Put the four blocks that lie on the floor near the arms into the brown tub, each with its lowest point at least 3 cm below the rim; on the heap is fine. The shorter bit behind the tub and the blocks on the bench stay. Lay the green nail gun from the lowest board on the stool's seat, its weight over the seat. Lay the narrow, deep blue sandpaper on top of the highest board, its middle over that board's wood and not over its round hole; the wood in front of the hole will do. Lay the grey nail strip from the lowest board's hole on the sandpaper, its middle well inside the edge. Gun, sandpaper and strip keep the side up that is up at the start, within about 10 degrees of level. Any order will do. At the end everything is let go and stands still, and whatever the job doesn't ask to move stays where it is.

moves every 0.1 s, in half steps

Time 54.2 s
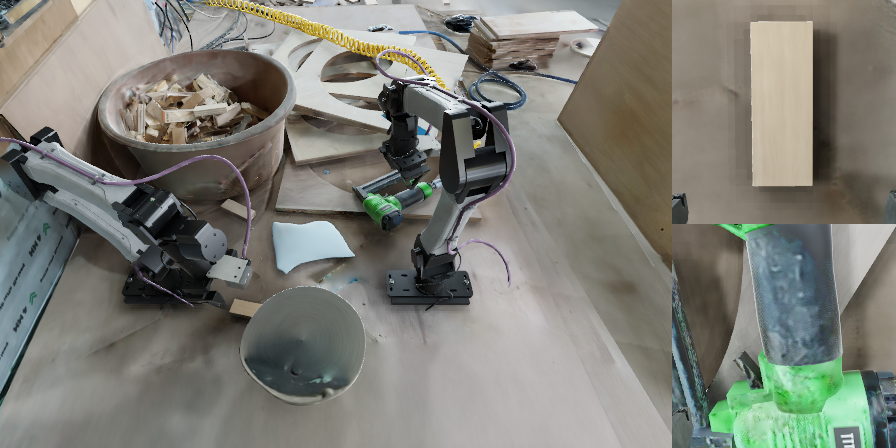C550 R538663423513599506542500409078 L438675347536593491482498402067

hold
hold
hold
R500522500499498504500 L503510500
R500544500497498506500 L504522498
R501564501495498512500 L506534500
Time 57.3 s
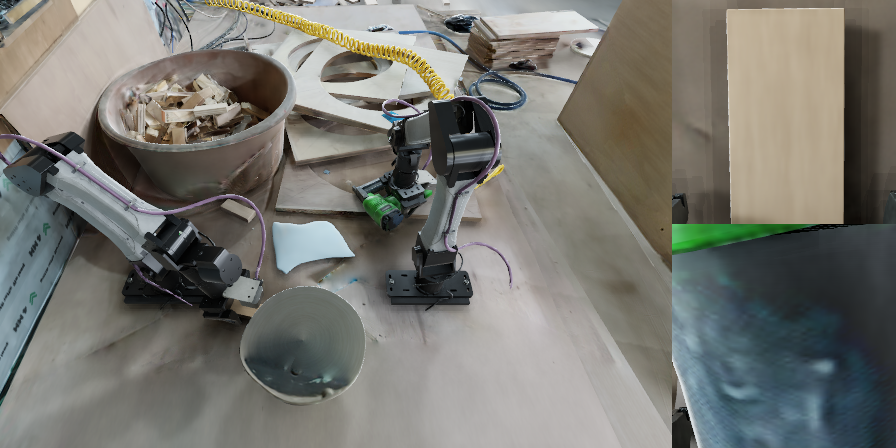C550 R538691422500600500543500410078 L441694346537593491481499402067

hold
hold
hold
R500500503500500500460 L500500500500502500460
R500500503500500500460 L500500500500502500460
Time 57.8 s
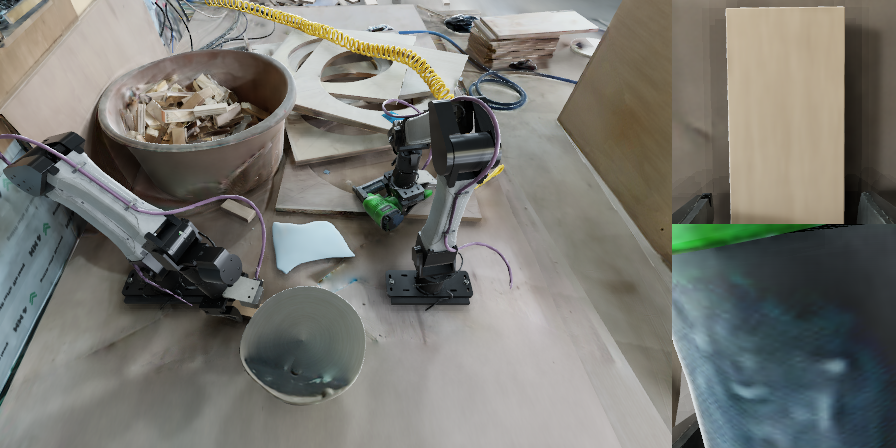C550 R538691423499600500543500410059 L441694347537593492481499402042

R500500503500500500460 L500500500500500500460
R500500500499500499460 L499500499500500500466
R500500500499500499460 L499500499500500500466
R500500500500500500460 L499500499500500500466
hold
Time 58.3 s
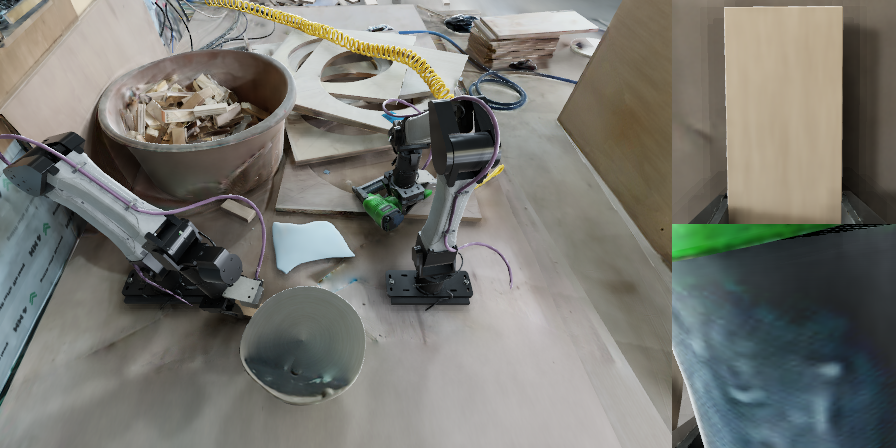C550 R538691423499600500543500410057 L441694347537593492481499402034

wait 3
R497474497 L499472507
R496448496503498500490 L496444513
R491430486503494500490 L495414523501498501490
R486414479503492500490 L497396533
R478406477507488501460 L485404543506500505490
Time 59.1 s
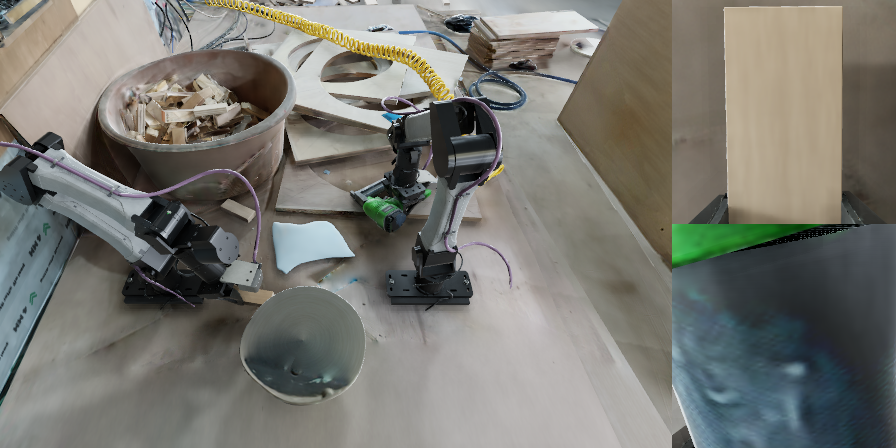C550 R538687418501600494545494411055 L443682350541591493485499401034

R474400481513486504460 L472420548506502511490
R470402483517484505460 L465430550509504514490
R469408480516484506490 L468432550508504512490
R466414472514482505490 L471430549508506510490
R466420466513482506490 L473430551506506508490
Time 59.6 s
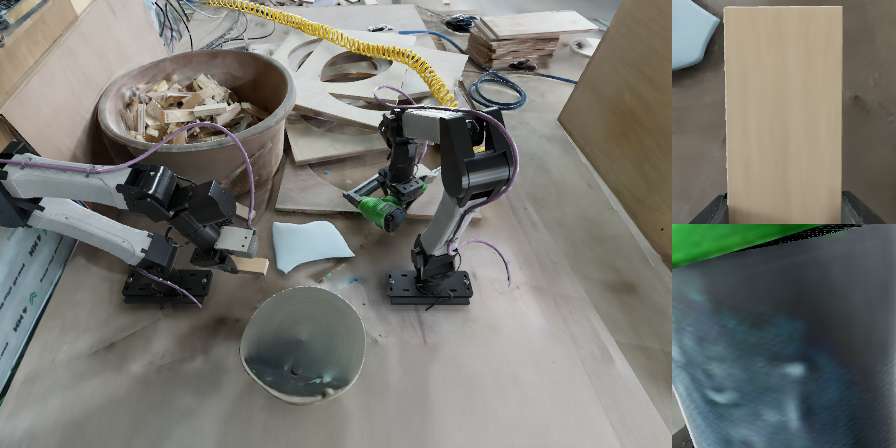C550 R534677411502600494555494416055 L440668362537593499490503401034

R464424465513482506490 L474430552505508507490
R464426462513482506490 L475432551505508507490
R463428463512484508490 L475434548505510507490
R461430462513484509490 L477436546505512507490
R463432461513486509490 L478438548505510507490
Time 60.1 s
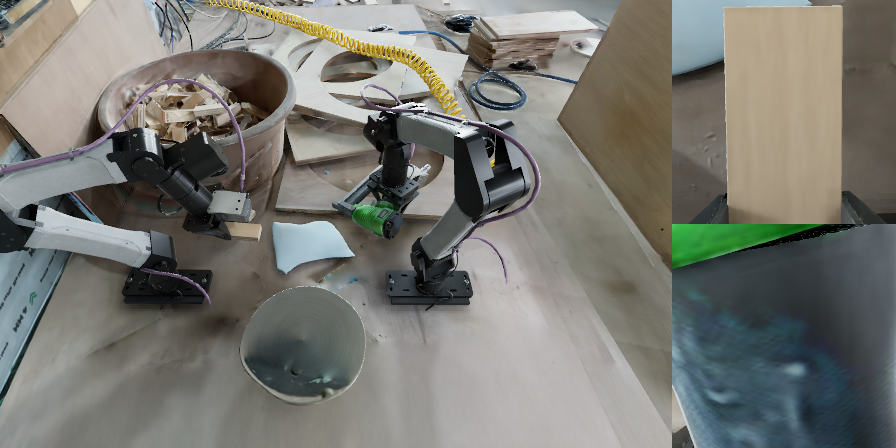C550 R528670401503600494567494426055 L436655376535594506495508400034

R460432458515484511490 L480438549504510504490
R461434456512486511490 L480438549506510503490
R461434456512486511490 L480438549504510501490
R461436456510488512490 L480438549504512501490
R461438454510486512490 L481438550504510498490
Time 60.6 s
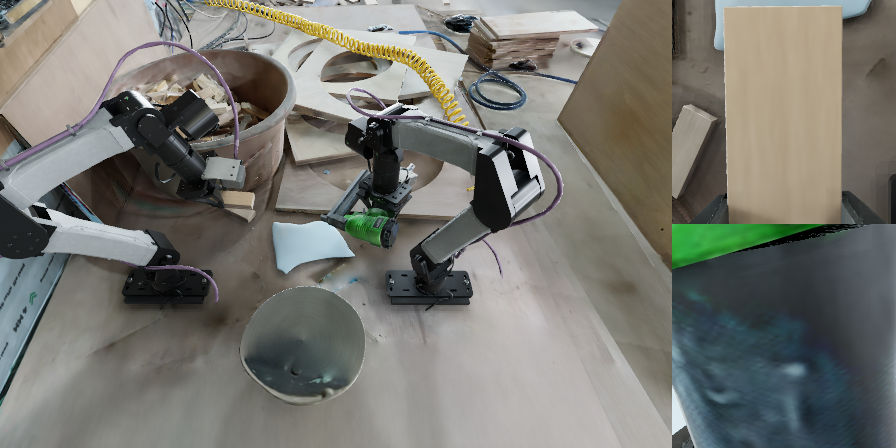C550 R522664391504600496578494438055 L432644389531594511498512401034

R462440452509488514490 L481440550504510498490
R461440451509488514490 L481442550504510498490
R462442449508488515490 L480444552504510498490
R462442449508488515490 L481446553506510497490
R462442449506488517490 L480448555506508497490
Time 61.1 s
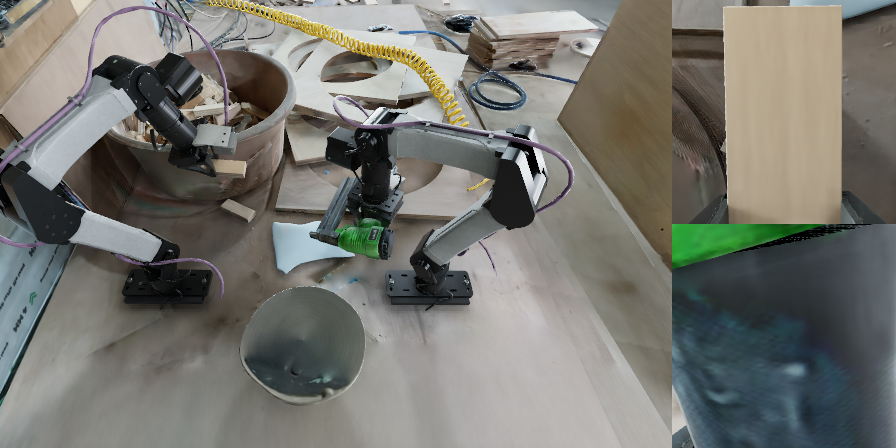C550 R516659380505600497587494451055 L427634404530594516501516401034

R461442448506490517490 L481450553505508494490
R461444448504490517490 L480452558505506494490
R461446445504490517490 L480456558505506494490
R461450445502488515490 L482460562505506494490
R461454445501488514490 L482464565507506493490
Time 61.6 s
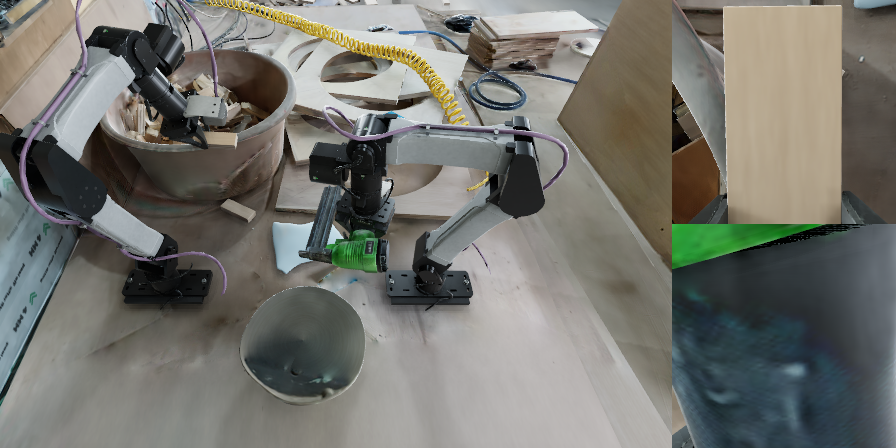C550 R510655369504600499593495464055 L420627418530593521503521402035

R461456445501488514490 L479470567507506493490
R459456444499488516490 L480476569505506491490
R458456442499488516490 L481480572505506491490
R459458441498488517490 L482484573508504491490
R459458441496486516490 L481488574508504491490
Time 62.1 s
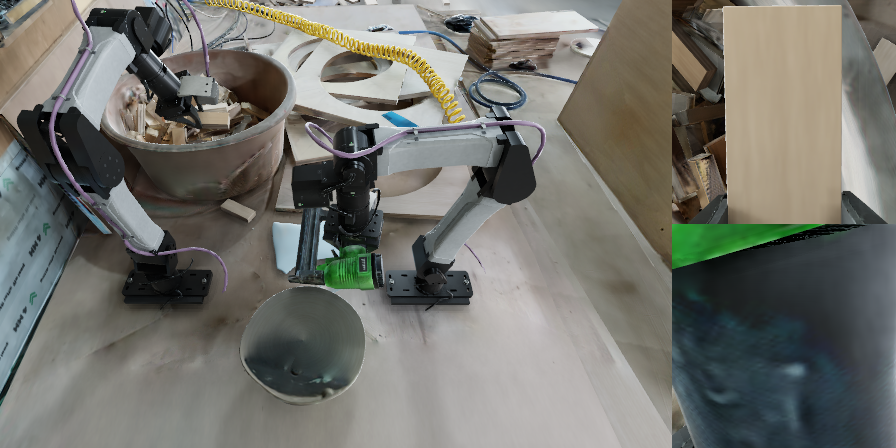C550 R504653358505600500597495478055 L414625433530592524506524403035

R460460439496486516490 L481490577511504491490
R458460440496486516490 L483492584511504491490
R458462437496486516490 L481496586511504491490
R458462437494484516490 L483500587512504490490
R458464437494484516490 L481502586512502490490
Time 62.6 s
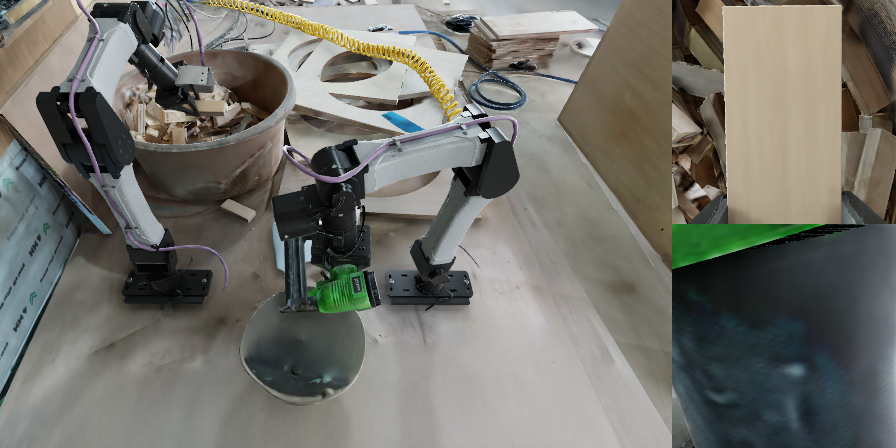C550 R499652346507600501599493493055 L408628449531591528508527404035

R458464437494484516490 L481506586512502490490
R457464434492482517490 L481506589512502490490
R457466434491482516490 L481510589511504491490
R459468432491482516490 L480512587511504491490
R459472432491482516490 L483516584508502491490
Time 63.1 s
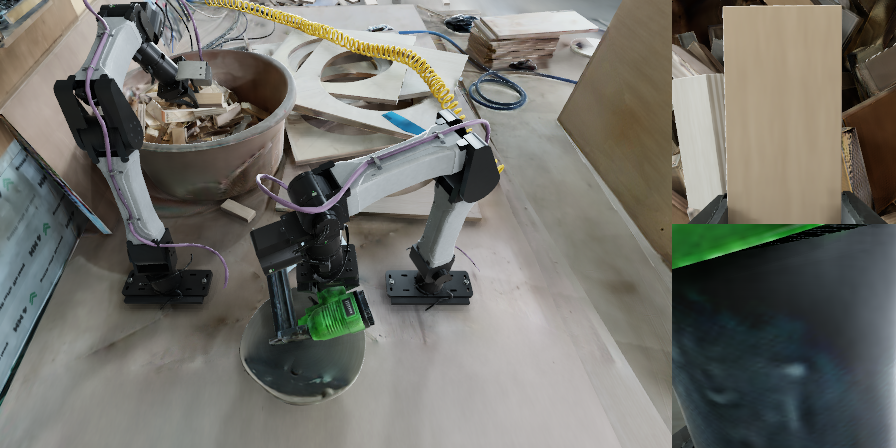C550 R493653335508600503599492507054 L402633465532589531510529405035

R462476432491482516490 L482520581508502491490
R463482437491482516490 L484524577507502490490
R465482444489484515490 L485526567504502490490
R470480453489486515490 L490520553504502490490
R473480462489490515490 L495518541502502491490
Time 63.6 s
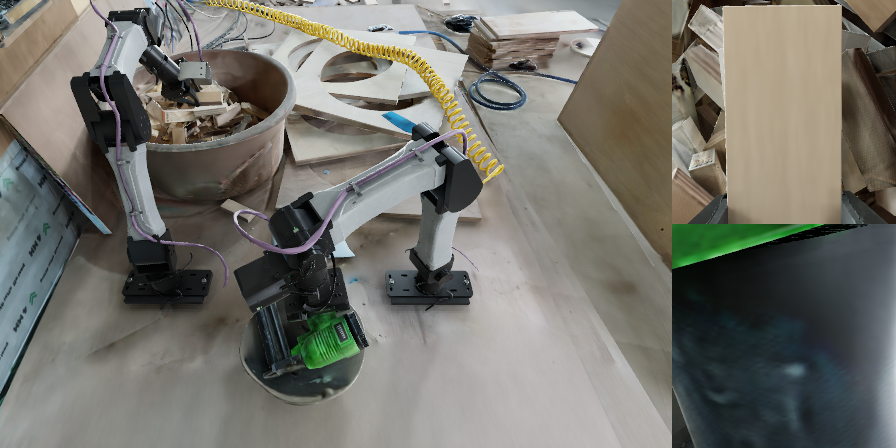C550 R488658326509600504598490517054 L398640477533589532512529405035

R476480467488492516490 L499516531501504490490
R479480470488494516490 L500512530501504490490
R482480473489494515490 L501514525500502492490
R488482475491494513490 L501510517500502492490
R491484478492494512490 L503508511498502493490
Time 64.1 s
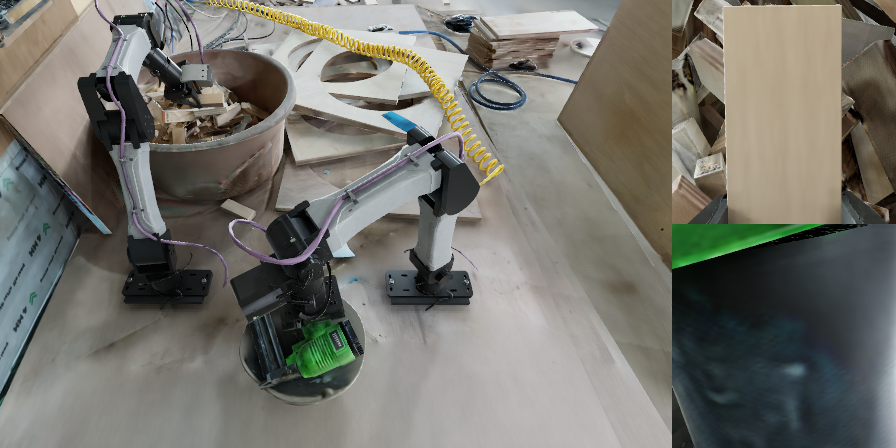C550 R486659323506600503598494520055 L397644481534589531512528405035

R493490480492496509490 L502508513500502492490
R494494483493496507490 L502510513498502493490
R497498486493496507490 L503516511497502492490
R498498487493496505490 L503510511497502492490
R502496489494498503490 L503506506498502493490
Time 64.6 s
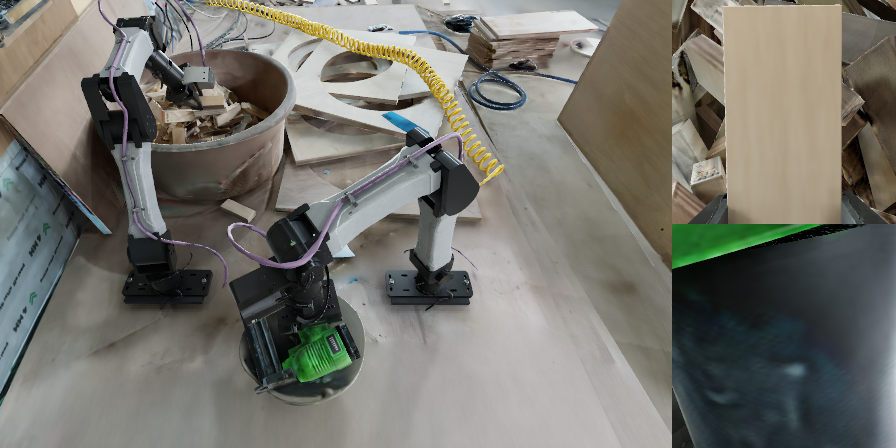C550 R484660322503600501598497521055 L397646483534589529512527404035

R505494491 L504498504500502492490
R507494493 L504498501500502492490
R507494493 L504498501500502492490
R507494493 L504498501500502492490
R507494493 L503498500500502494490
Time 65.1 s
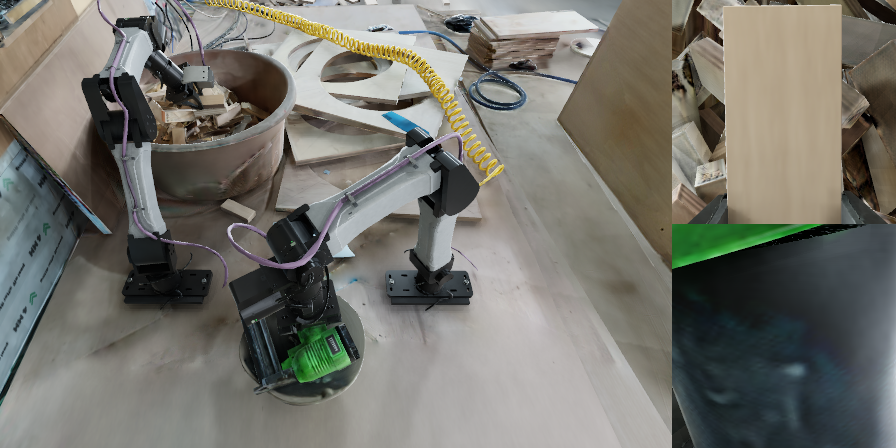C550 R483660322502600501598497521055 L397646484536588530512527405035

R508494494
R507494495
R508492497
R507492498
R507492498
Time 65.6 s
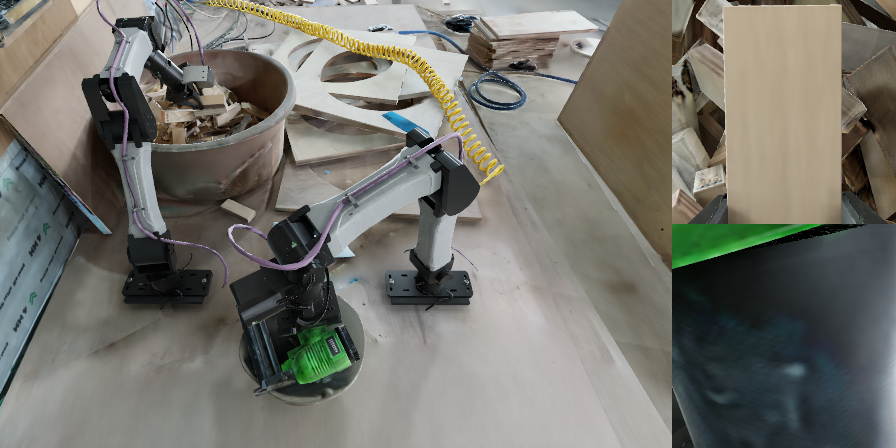C550 R484660321502600501598498522055 L397646483538588529512527404035

R507492498
R506494500
R506494500
R506494500
R504494501
R504494501
R501494501
R499496501
R496498502
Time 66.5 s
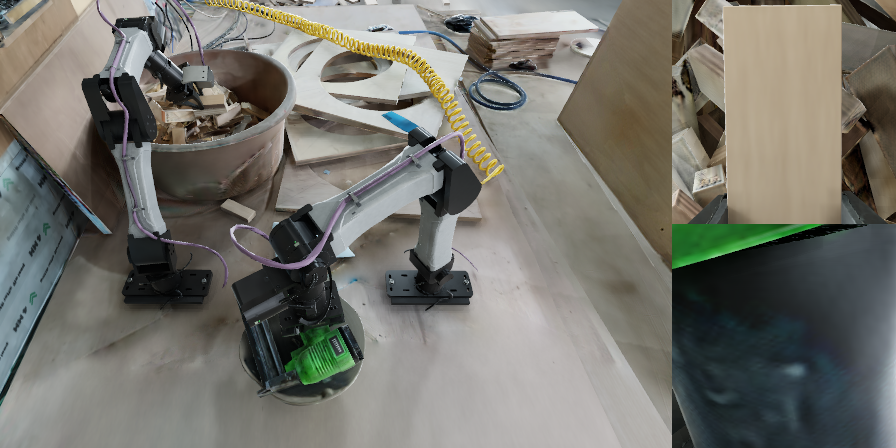C550 R485660321503600500597497523055 L397646483538588529512527404035

R496498502
R496498502
R496498502500500503526 L500500500500500500520
R496498502500500503526 L499500501500500500520
R496498502500500503523 L500500500500500500518
R490512505
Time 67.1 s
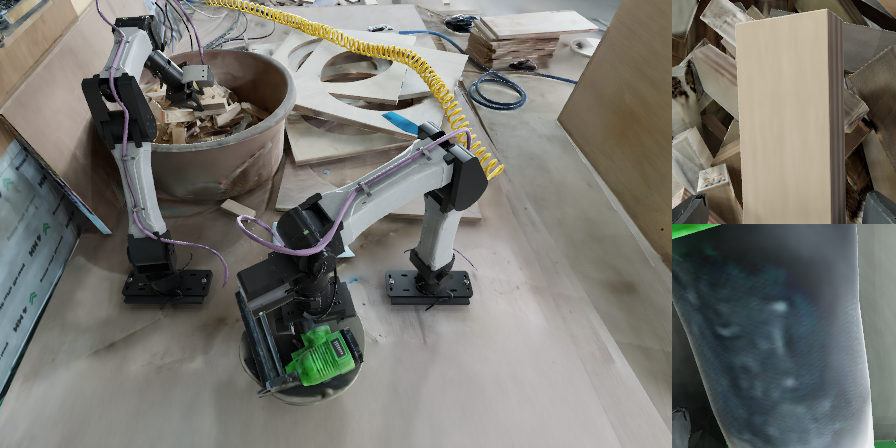C550 R486656320501600496597500523079 L397646484538588530512527404053

R489524503508500497500 L500504500
R490526505508500497500
R490494505507500498500 L500478494504500501500
R492456506 L502450489511500502500
R493424510 L505428480517500502500
